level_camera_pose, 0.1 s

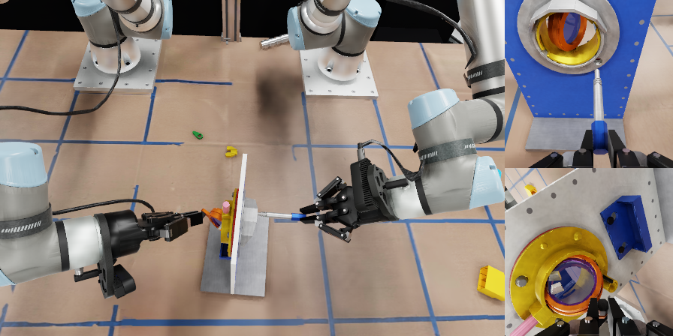R -74 590 221, 83 41 37, -55 71 43, 11. L 148 623 243, -77 63 4, 6 0 100, 16. Camera 814, 5 87 49, 100 -6 0
R482648305583541537445571543011 L537656311423563504506500600016

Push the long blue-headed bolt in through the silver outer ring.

R482648309590541517457571555000 L537656311423563504505500600000
